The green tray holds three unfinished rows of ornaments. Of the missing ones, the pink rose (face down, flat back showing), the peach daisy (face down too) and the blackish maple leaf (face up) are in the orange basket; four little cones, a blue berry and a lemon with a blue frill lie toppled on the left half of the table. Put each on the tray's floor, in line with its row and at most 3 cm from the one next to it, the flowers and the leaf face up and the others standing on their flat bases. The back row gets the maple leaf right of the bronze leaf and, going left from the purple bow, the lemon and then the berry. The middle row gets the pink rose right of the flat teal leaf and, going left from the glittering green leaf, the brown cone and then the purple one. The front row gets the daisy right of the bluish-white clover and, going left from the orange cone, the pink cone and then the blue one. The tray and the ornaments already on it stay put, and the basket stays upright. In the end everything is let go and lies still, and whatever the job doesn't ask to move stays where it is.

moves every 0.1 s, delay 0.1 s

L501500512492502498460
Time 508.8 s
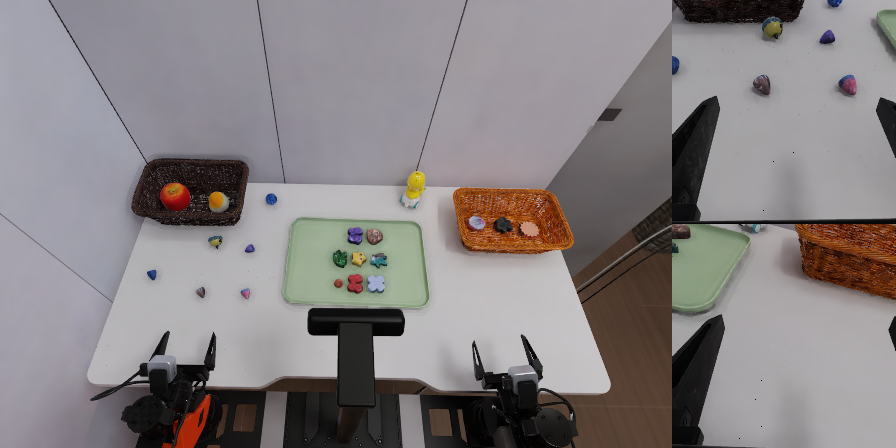C556 R589693309496506600598481505094 L426698314502511599600498498094

L502498524484503497460
L511507532479502497463
L517512532480501497482
L507511522486494499493
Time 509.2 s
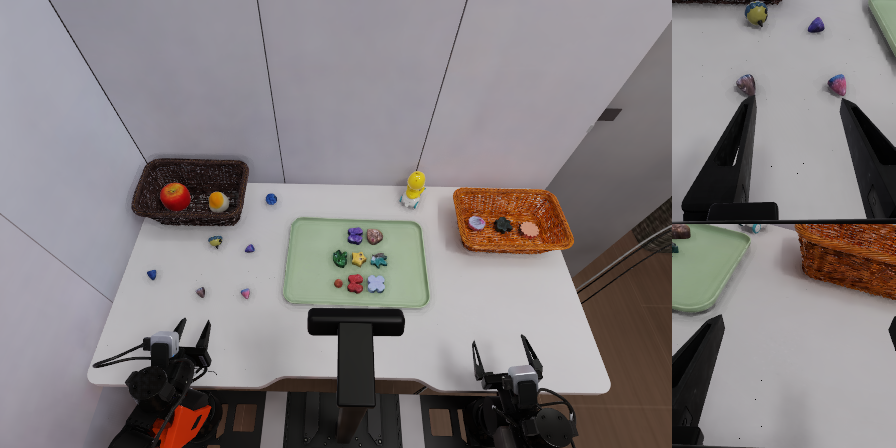C556 R589693309496506600598481505094 L427698322504527596600492498046

L515509514490502502500
L519509517491498501500
L516514524490488501500
L527518523489494503500
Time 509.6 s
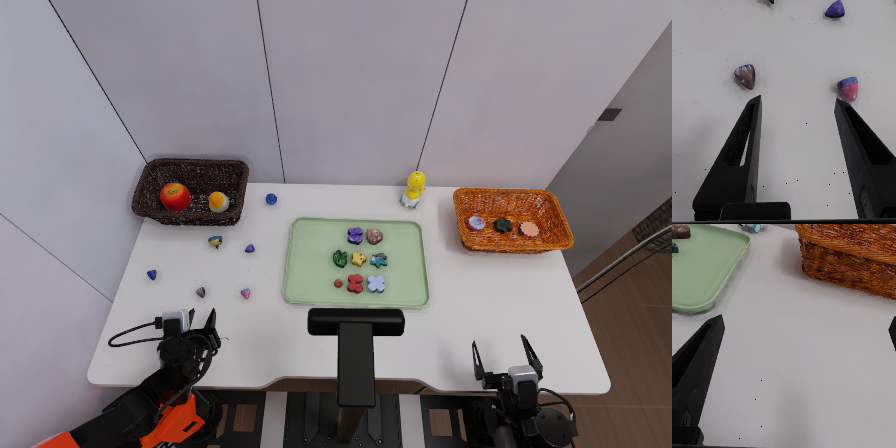C556 R589693309496506600598481505094 L431702329498539592599489507043

L523521521492490505500
L523520519496489506500
L523521516496491507500
L517517512496493506500
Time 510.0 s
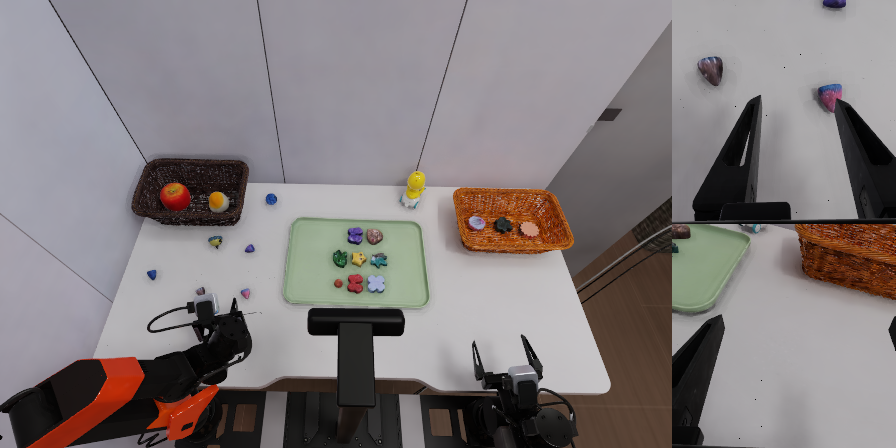C556 R589693309496506600598481505094 L439708336484546588597493522043

L514513510499494505500
L512510509501494504500
L511510507501495504500
L509508506501496504500
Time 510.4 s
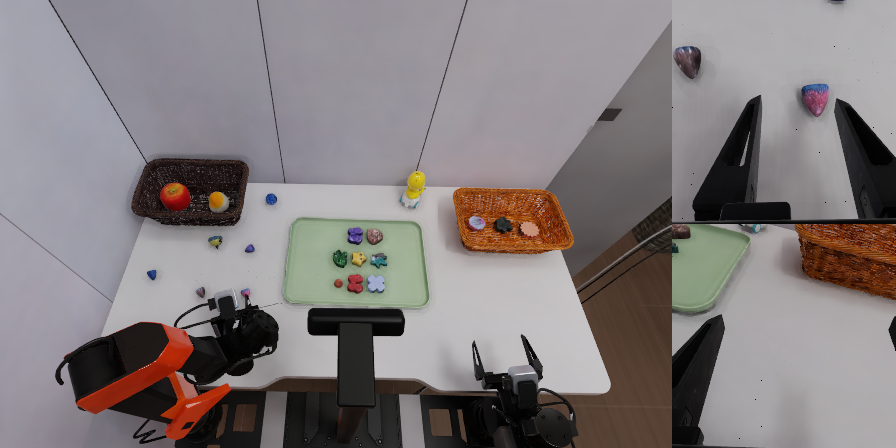C556 R589693309496506600598481505094 L444712339474545586595497530043

L507507505501497503500
L506506505502497502500
L506505505502496502500
L507505504501496502500
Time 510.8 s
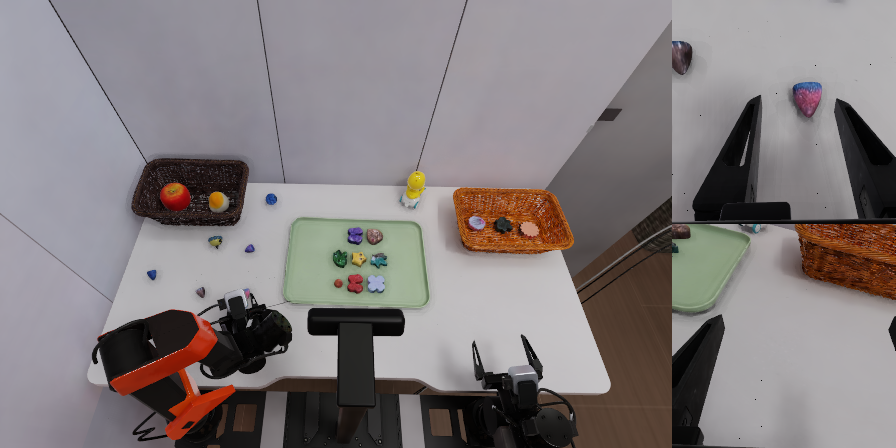C556 R589693309496506600598481505094 L446714341469543585594499535043

L507505504501498502500
L504503503
L502501502
hold
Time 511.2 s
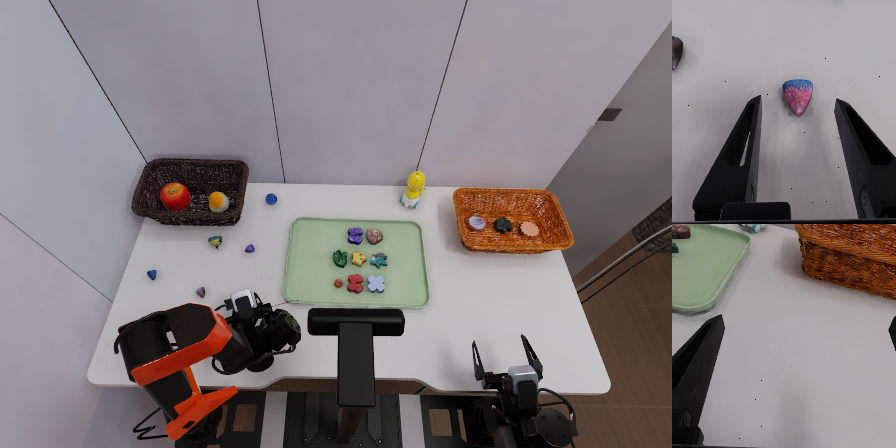C556 R589693309496506600598481505094 L448716342466541584593500537043

hold
L499505506
L499509510
L496510508
L496509506
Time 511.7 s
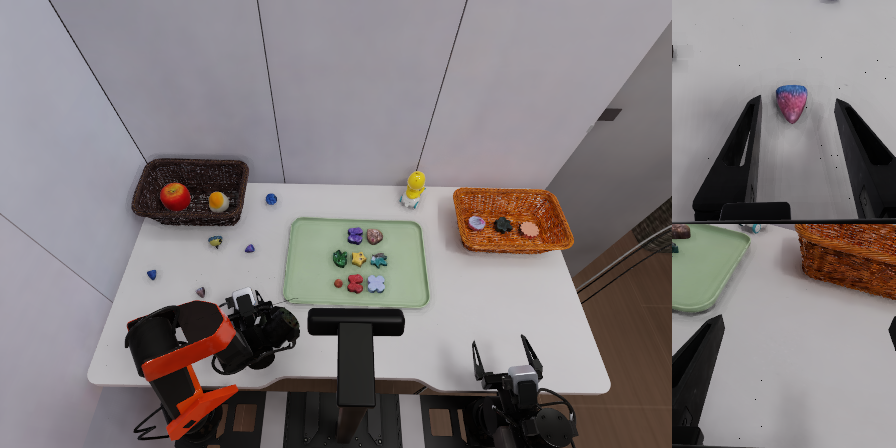C556 R589693309496506600598481505094 L448717344467541585593500537043

L496507506
L497507506
L497506506
L497505505
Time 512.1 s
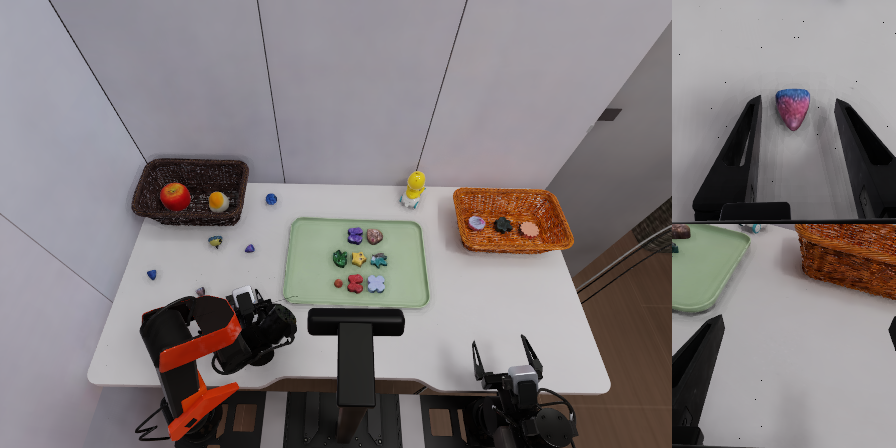C556 R589693309496506600598481505094 L447720346466541585593500537043

L497505505
L497506505
L498504503500500500460
L498503501500500500460
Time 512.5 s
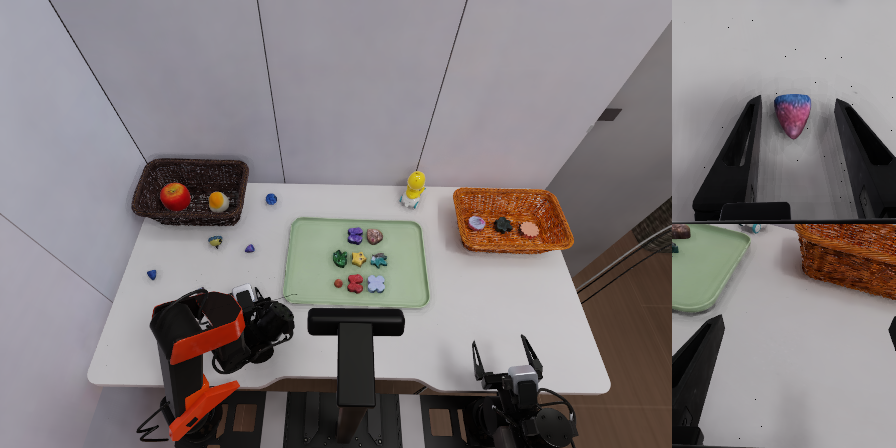C556 R589693309496506600598481505094 L447721348467541585593500537035

L499501501500500500473
L499501501500499500479
L499501501500499500479
L499500502500499500479
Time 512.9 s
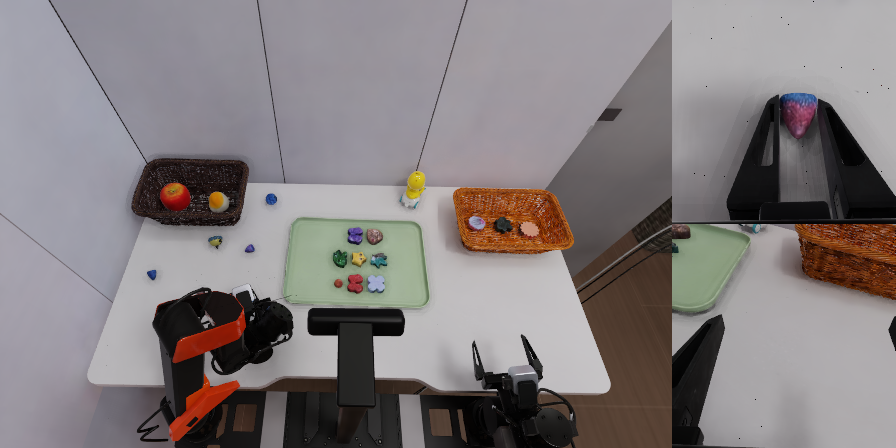C556 R589693309496506600598481505094 L446721348467540585593500536022

hold
hold
hold
hold
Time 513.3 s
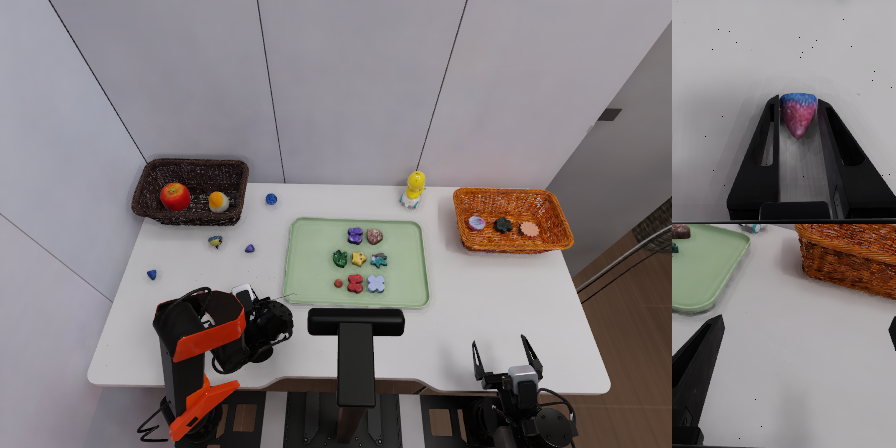C556 R589693309496506600598481505094 L446721348466540585593500537022

L500495500
L500490500
L503488500499499494490
L508488502498498487490
L511487503496497483490
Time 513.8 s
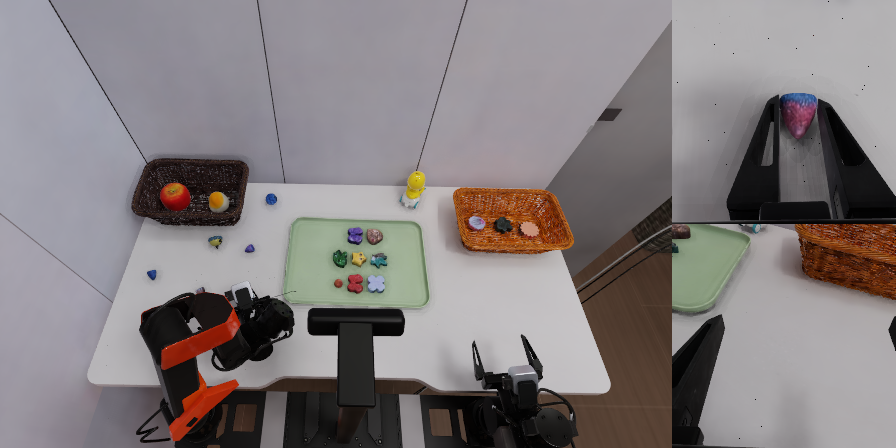C556 R589693309496506600598481505094 L447720348467545583593498538022

L513487504495496481490
L515487505493495482490
L516489505492494483490
L517489505491494484490
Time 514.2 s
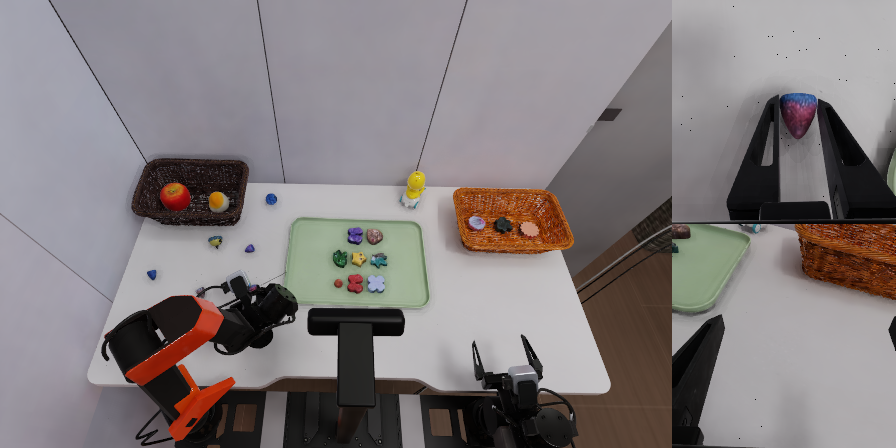C556 R589693309496506600598481505094 L452718349475561575587480545022

L518490504489494485490
L519490504489494485490
L520491505489494486490
L520493505488494487490
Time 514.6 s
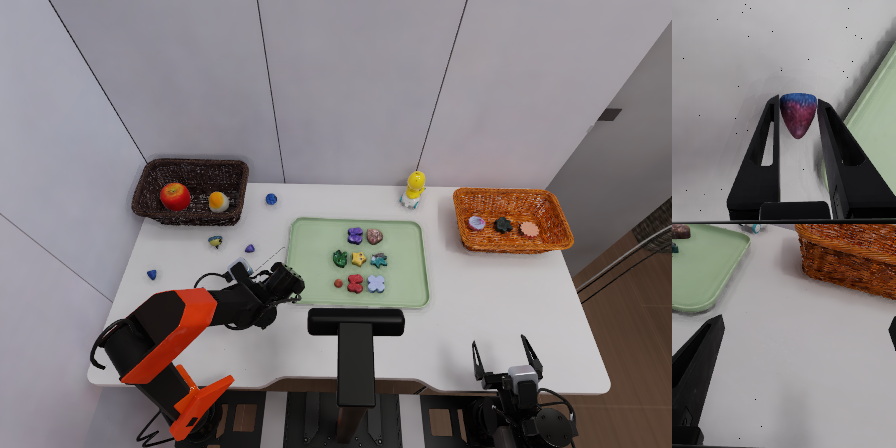C556 R589693309496506600598481505094 L460714349484577562577470556022

L521494505487494487490
L521495505487495487490
L521496505487495486490
L520498505487494486490
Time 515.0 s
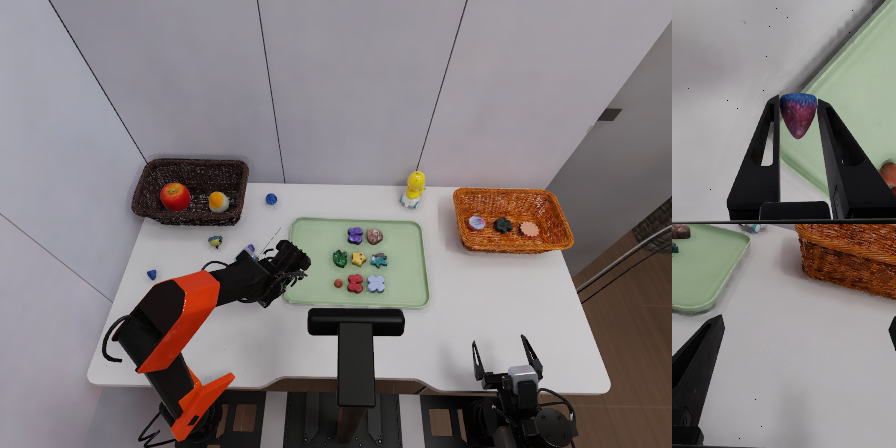C556 R589693309496506600598481505094 L468712350497589545566468568022

L520500505488494487490
L520502505487495487490
L520503504487495487490
L519504505487494487490
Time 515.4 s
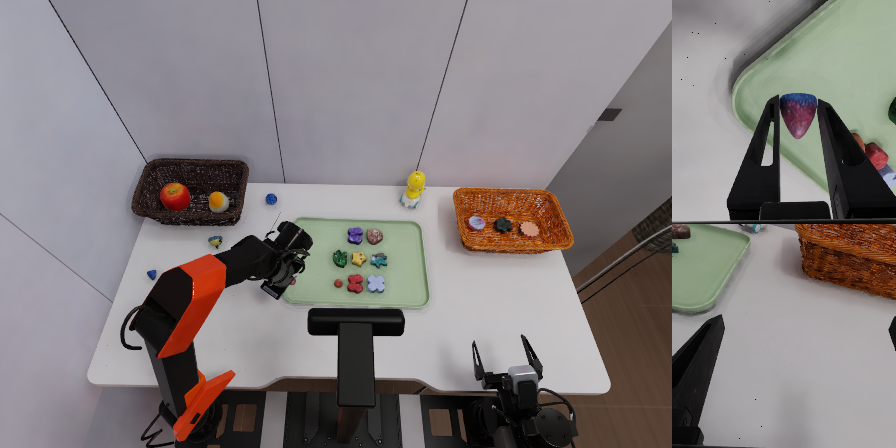C556 R589693309496506600598481505094 L477712351513595527554470578022

L519505504487495487490
L518506504487495487490
L518507504487495487490
L517507504487494487490
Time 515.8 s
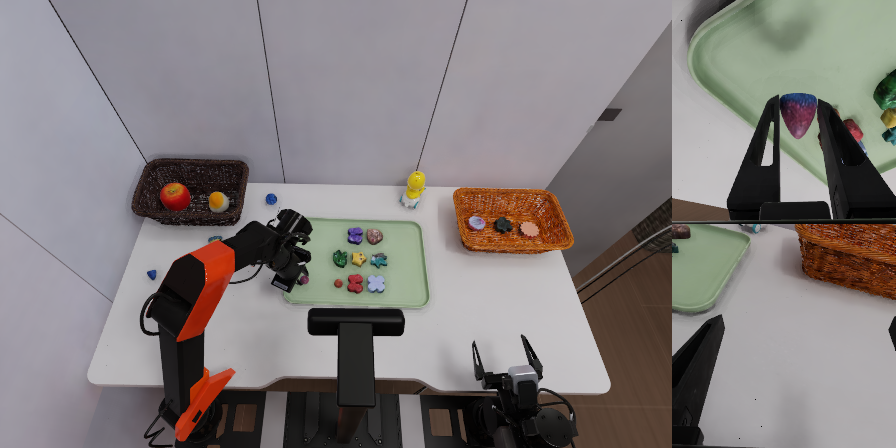C556 R589693309496506600598481505094 L485713352531594510543476587022

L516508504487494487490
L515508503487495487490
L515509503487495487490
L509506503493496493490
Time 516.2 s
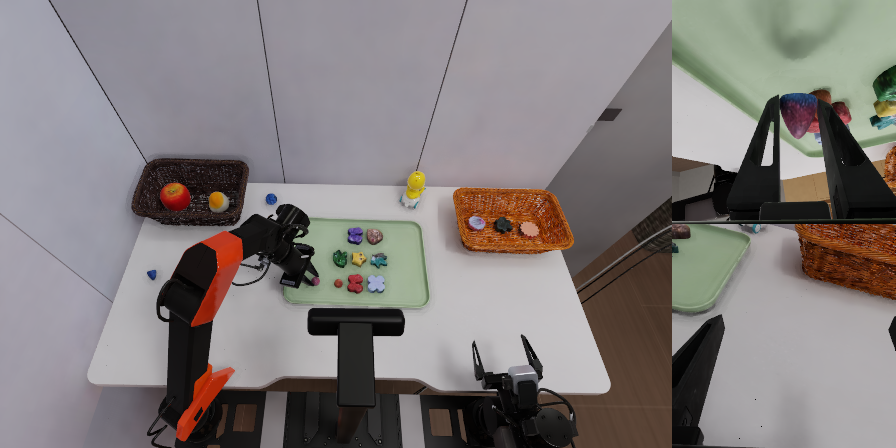C556 R589693309496506600598481505094 L492716352549587495532487594022

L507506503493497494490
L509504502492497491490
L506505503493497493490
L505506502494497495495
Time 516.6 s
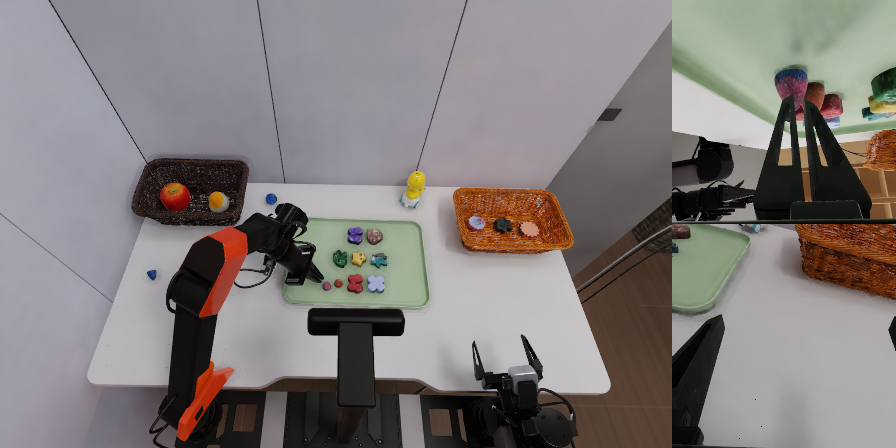C556 R589693309496506600598481505094 L495717353559580488527494596003

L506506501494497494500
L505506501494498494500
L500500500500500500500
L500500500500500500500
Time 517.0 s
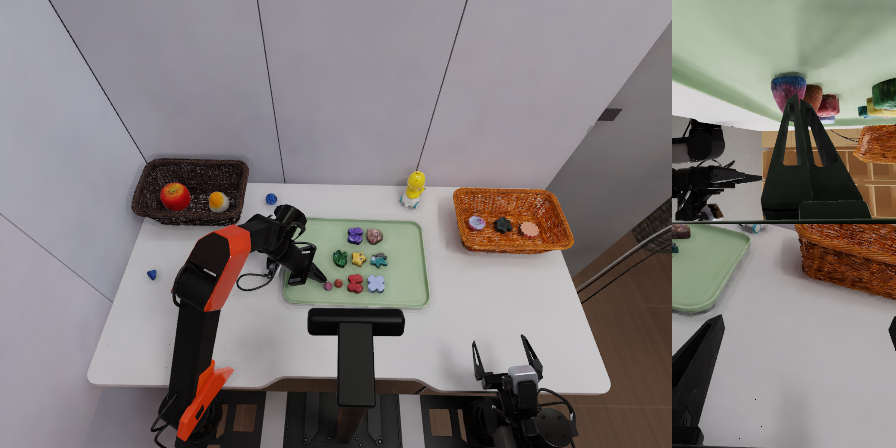C556 R589693309496506600598481505094 L497719353565575484524500597000

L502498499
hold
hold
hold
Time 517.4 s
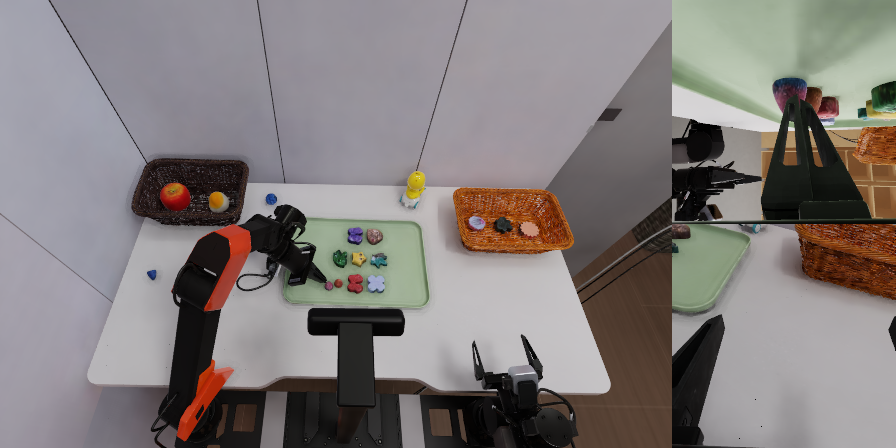C556 R589693309496506600598481505094 L497719353565574484524500597000

L500497498501497503540
L498495497501494506540
L500493496502494506530
L501492496503493506511
L504498497502496504500
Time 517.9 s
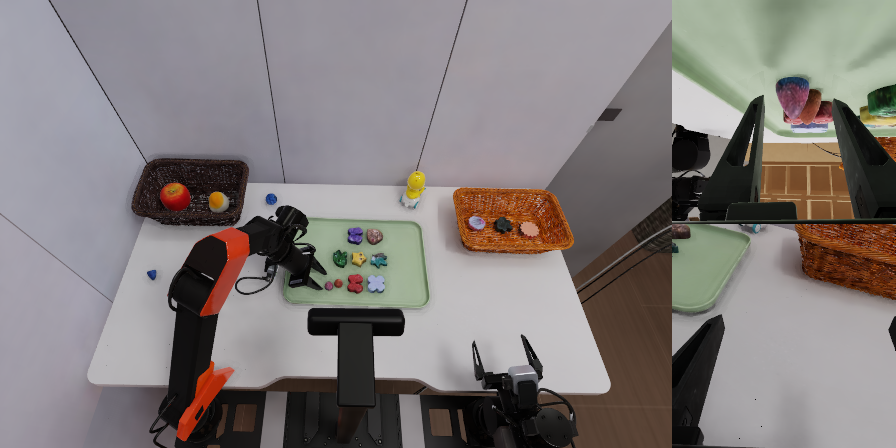C556 R589693309496506600598481505094 L496718353560579490515502599040

L507502497
L507505499
L505508499
L505508499
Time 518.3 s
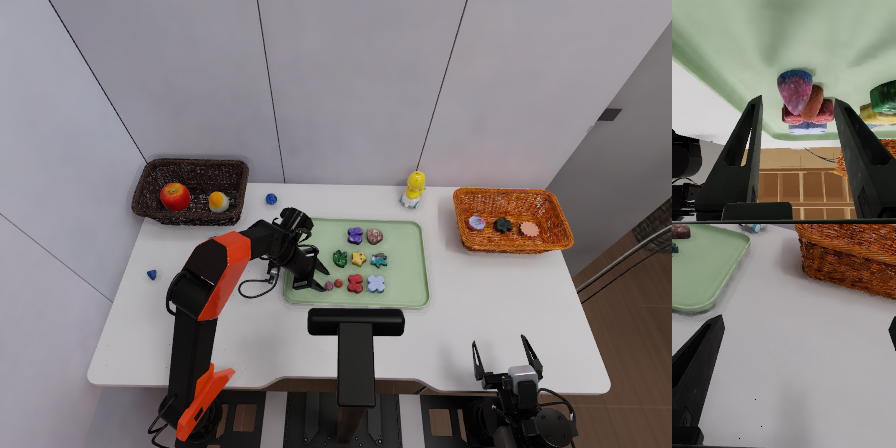C556 R589693309496506600598481505094 L498718352559580492513500599042

L505508499
L503505498
L502504499
L502504499
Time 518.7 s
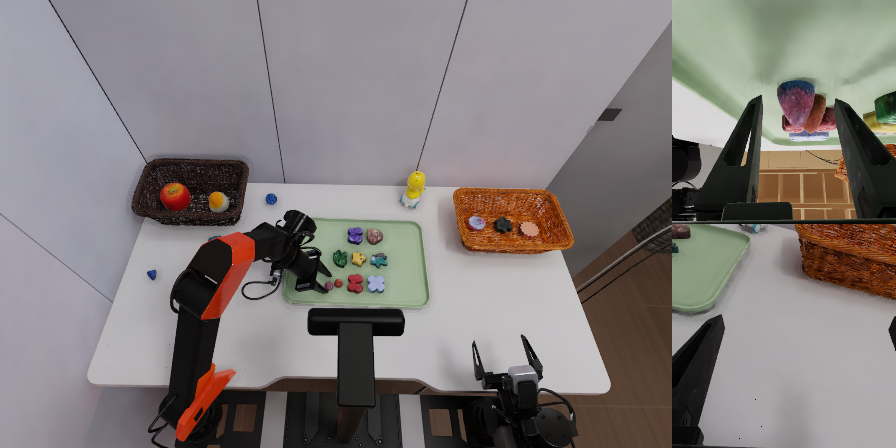C556 R589693309496506600598481505094 L500720352559581492513500599042

L502503499500500500460
L501502499500500500460
L501501499500501500473
L501501499500501500480
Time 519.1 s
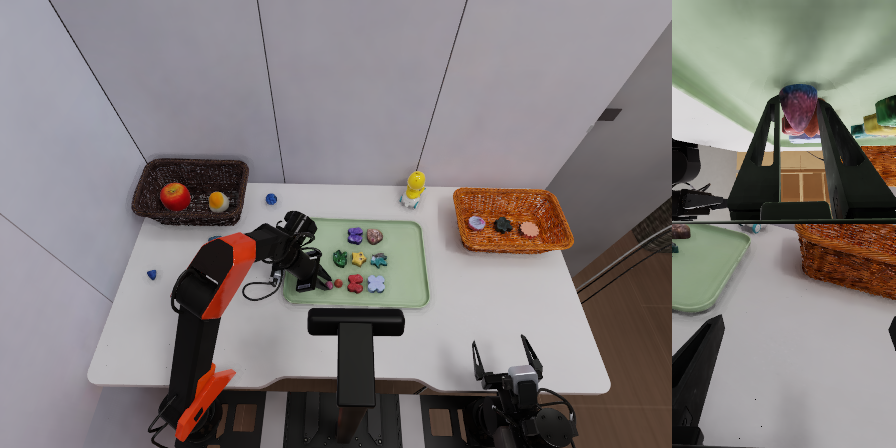C556 R589693309496506600598481505094 L500721352559580492513500599021

L501501500500500501480
L501501500500500501480
hold
hold
hold
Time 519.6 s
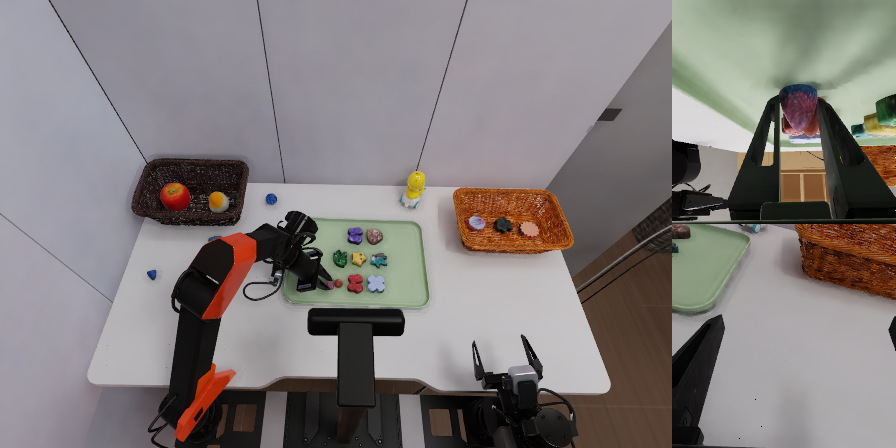C556 R589693309496506600598481505094 L501721352559581492513500599021

hold
L499499500
L498496501
L495496502
L493496504
L493497505
L493498505
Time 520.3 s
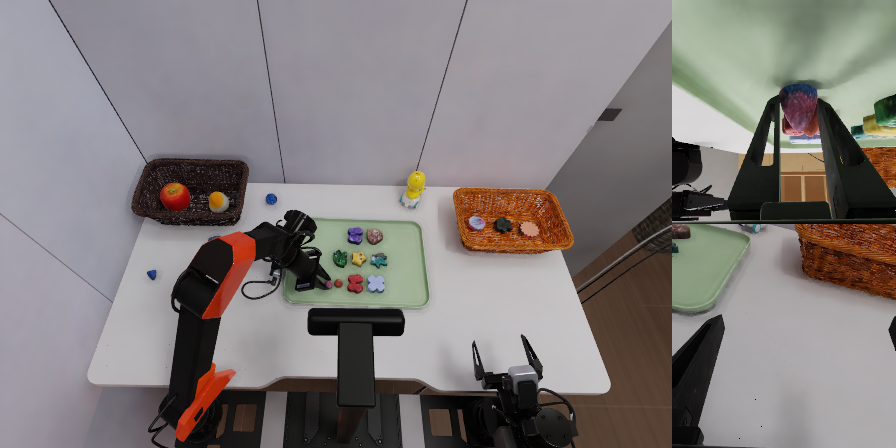C556 R589693309496506600598481505094 L499721352558581492513500599021

L493500505
L495500503
L497500501
L499500501
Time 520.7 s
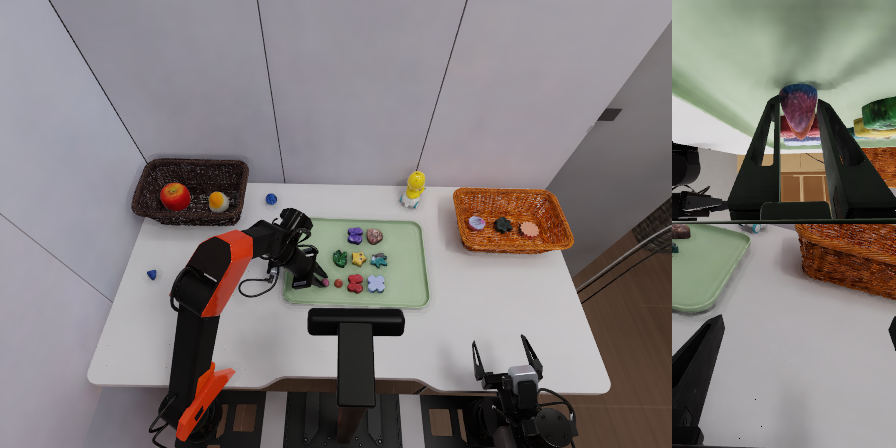C556 R589693309496506600598481505094 L497721354558581493513500599021

L499500501500500499516
L499500500500500499516
L498500500500500500512
L499498501
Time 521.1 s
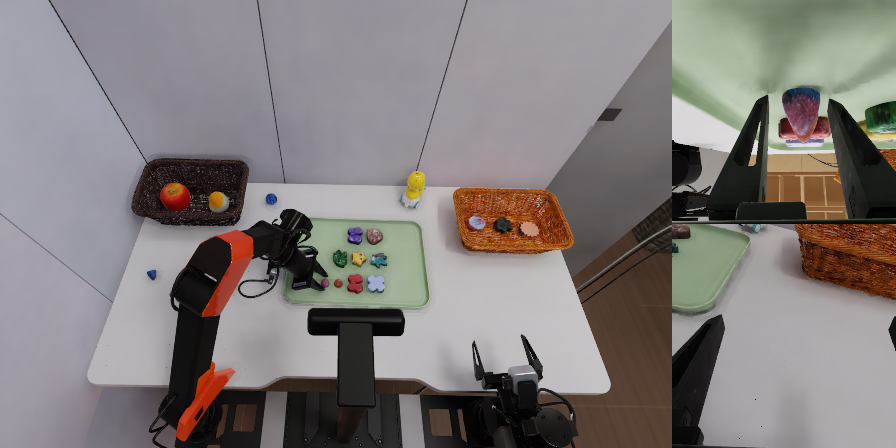C556 R589693309496506600598481505094 L497722353558581492513501599035

L499498501
L499498501
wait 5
L499495500
L498489501
L490487502504501504500
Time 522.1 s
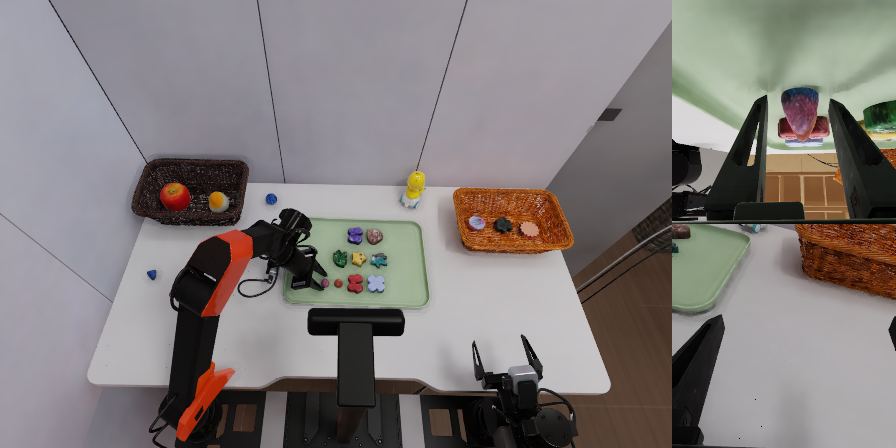C556 R589693309496506600598481505094 L497721353558581492513501599035

L483488503509502509500
L477489502511504512500
L475488500512506513500
L472489498512506513506
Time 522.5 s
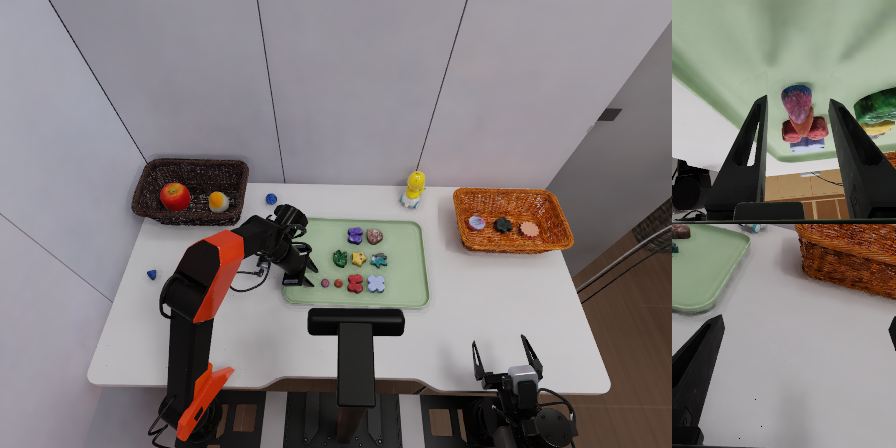C556 R589693309496506600598481505094 L489717354546589499519491598035

L470489497512506513506
L467491495511506514500
L466492494511507515500
L466494493511507515500
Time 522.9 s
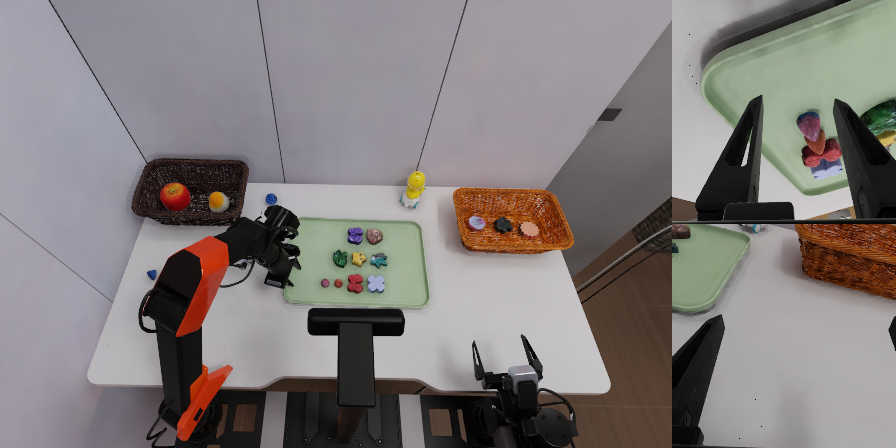C556 R589693309496506600598481505094 L477715354528595512532479593041

L465495492510507514500
L465496492510507514500
L465496493511507515500
L466497492511507515500
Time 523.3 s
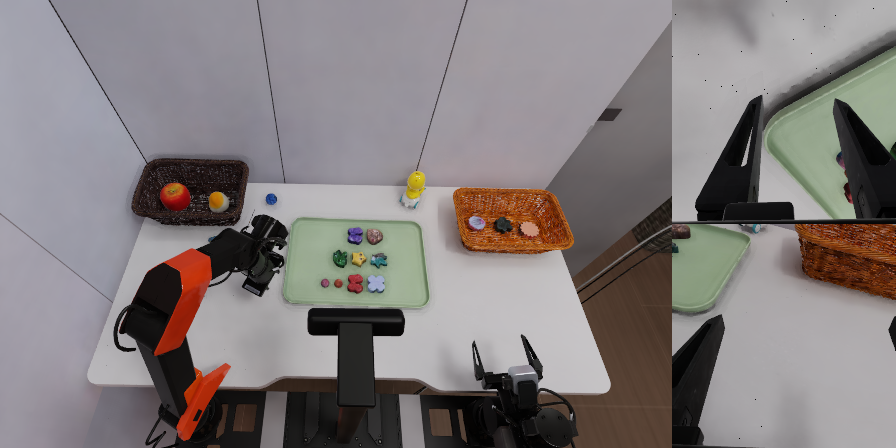C556 R589693309496506600598481505094 L462714351508597523547476585041

L465497491511507514500
L465498491510507514500
L466498491510506515500
L467499492510506515500
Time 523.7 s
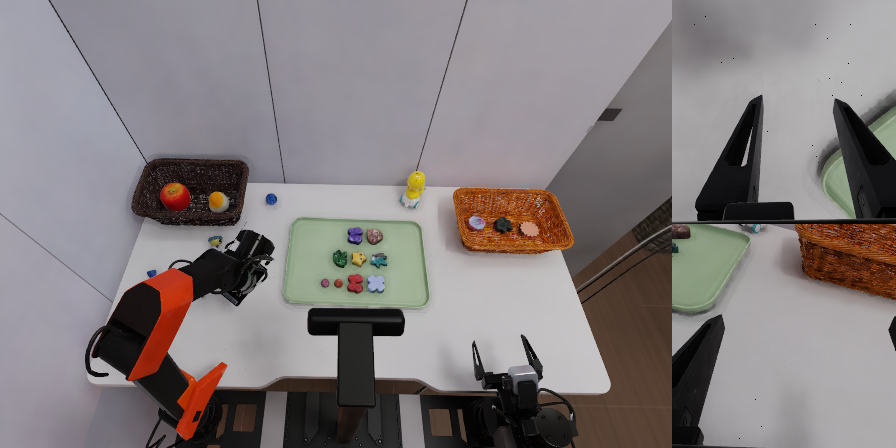C556 R589693309496506600598481505094 L448714349491592537562476575041

L467500492510507515500
L468500492510507515500
L469500492510506515500
L482499494506503508500
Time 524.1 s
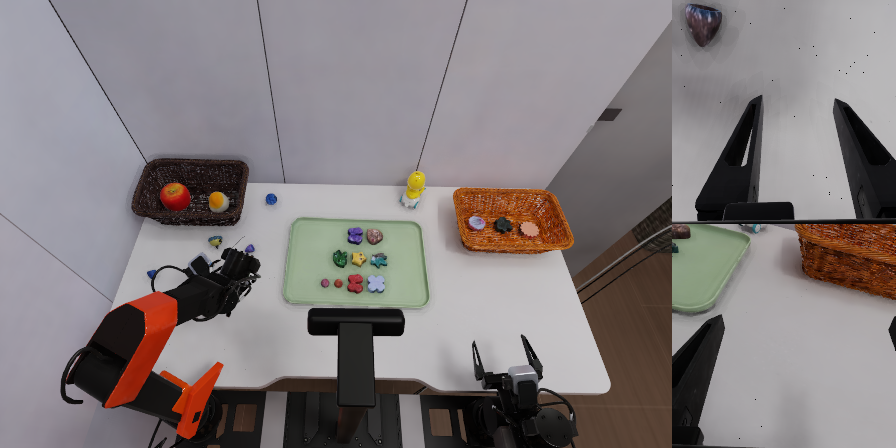C556 R589693309496506600598481505094 L435714346476582551574482564041

L484500495506503508500
L482499498507505511500
L483501495505503510500
L486500496505502509500
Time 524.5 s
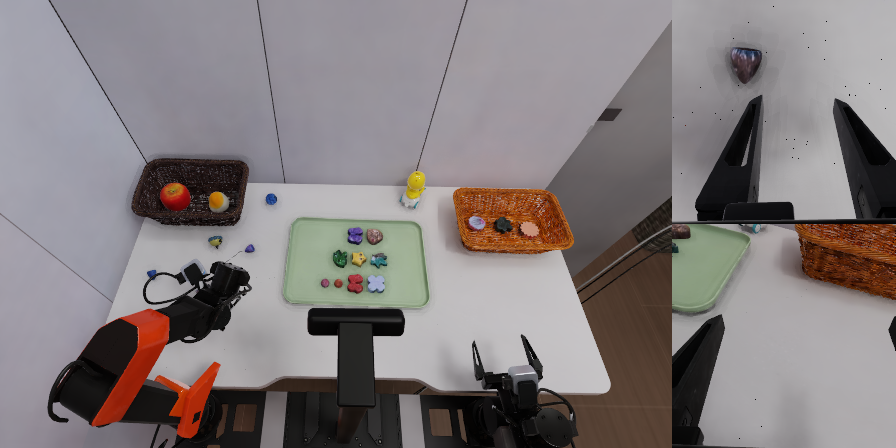C556 R589693309496506600598481505094 L428714345468574560581488558041

L488501497504502508500
L489501497503502507500
L490501498503502506500
L494500499503501504500
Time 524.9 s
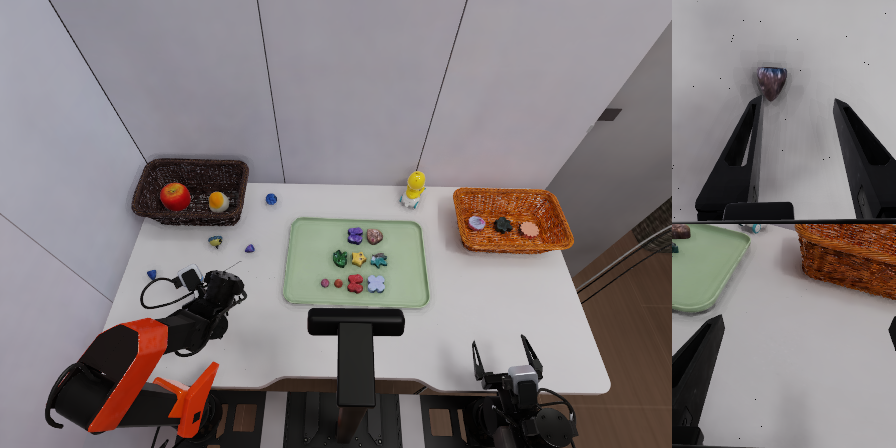C556 R589693309496506600598481505094 L424714344463567565584494554041

L494501499502500504500
L494501500502501506500
L492503499502502506500
L494503499501501505500
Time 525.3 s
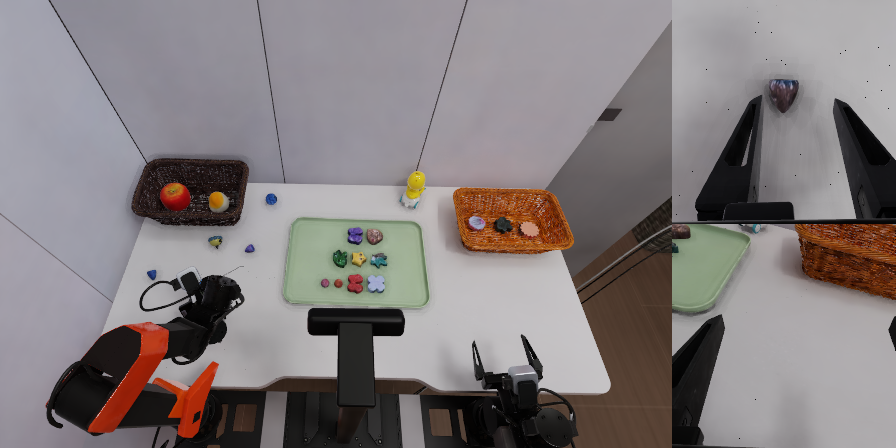C556 R589693309496506600598481505094 L421714345460561568585498552041

L496503499
hold
hold
hold
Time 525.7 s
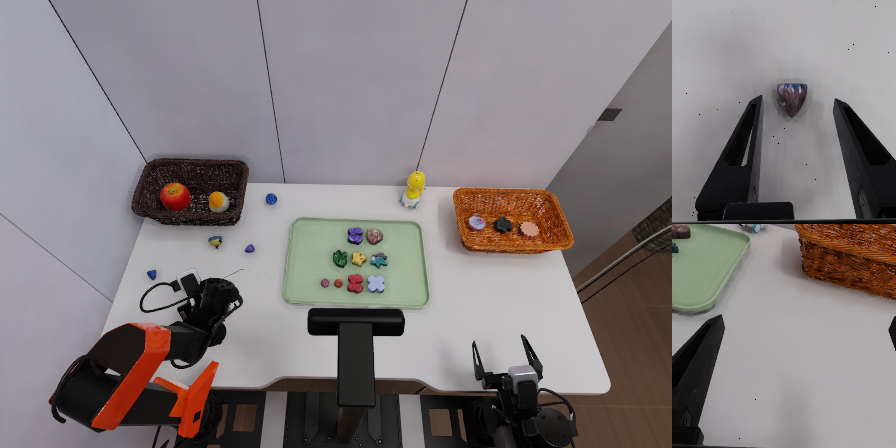C556 R589693309496506600598481505094 L420714344458559569585500552041

hold
L497507503500501500500
L495511505500502500500
L494513504
L495512504
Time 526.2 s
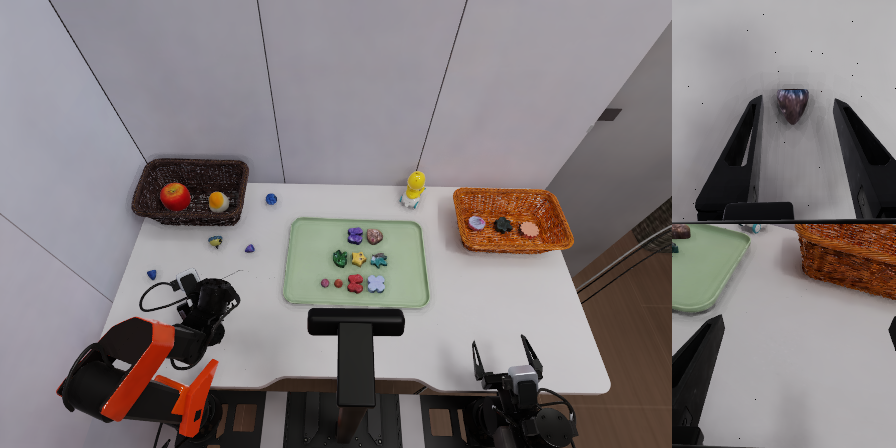C556 R589693309496506600598481505094 L419717346459559570586500551041

L496510504
L497509503
L497508503
L498507503
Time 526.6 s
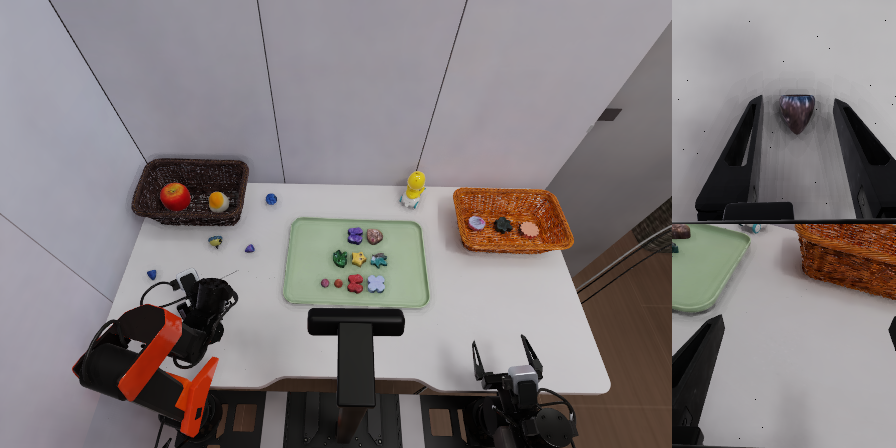C556 R589693309496506600598481505094 L417720348459559570586500551041

L498507503
L498507503
L498505502500501500460
L499503500500501500460
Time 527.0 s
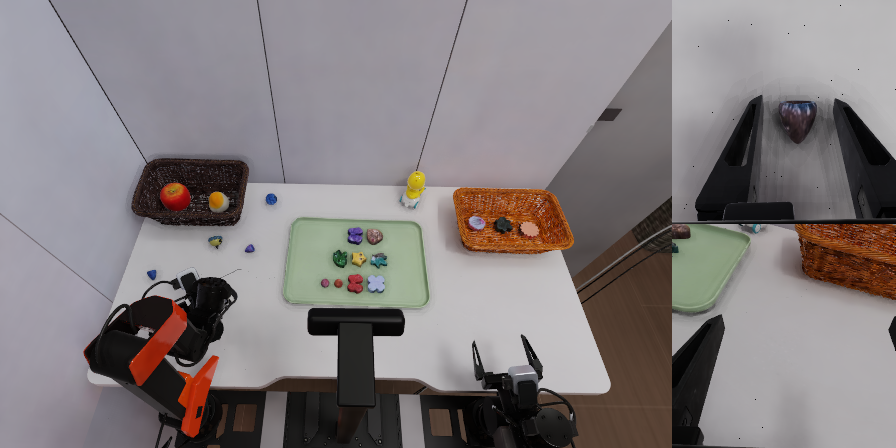C556 R589693309496506600598481505094 L417722349459559570586500550034

L500501499500500500474
L500501499499500500479
L501501500499500500479
L501500500500500500479
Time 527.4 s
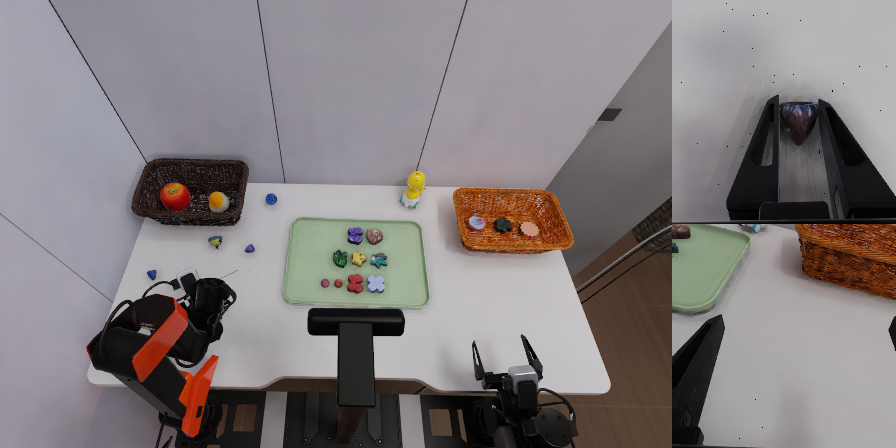C556 R589693309496506600598481505094 L416722349459558570587500550022

hold
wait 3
L500495500
L500490500
L506488502499498493490
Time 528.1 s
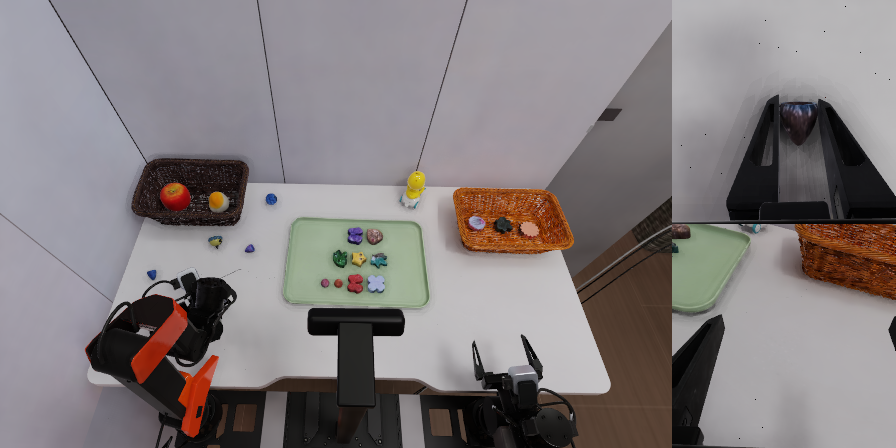C556 R589693309496506600598481505094 L416722349459559569587501550022

L512487506500497487490
L519486510499497484490
L523488510496496482490
L527489512494496483490
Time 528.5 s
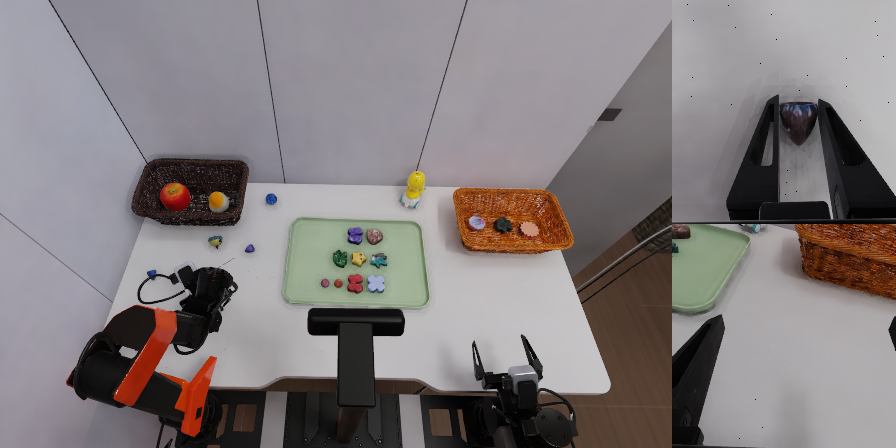C556 R589693309496506600598481505094 L422719350468570564583488555022

L529490513493495484490
L532492513491495484490
L534495513488496485490
L536496513488496486490
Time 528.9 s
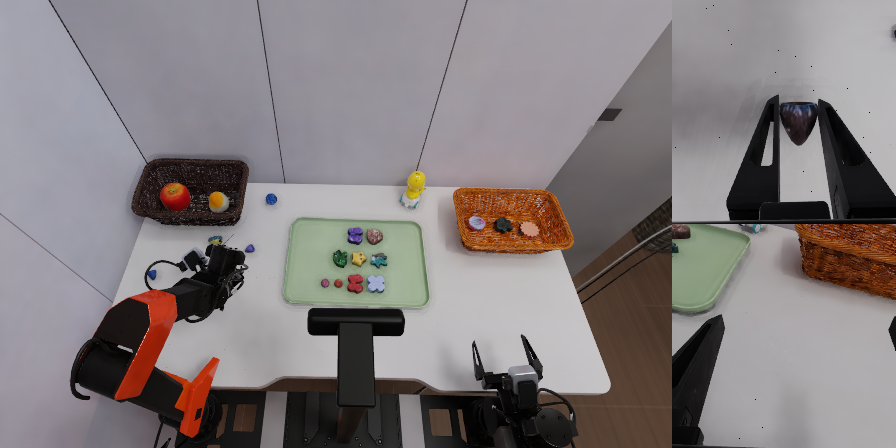C556 R589693309496506600598481505094 L434716354482583553574476563022

L536497513488495486490
L522499509492497492490
L522499509492497493490
L530499509489495489490
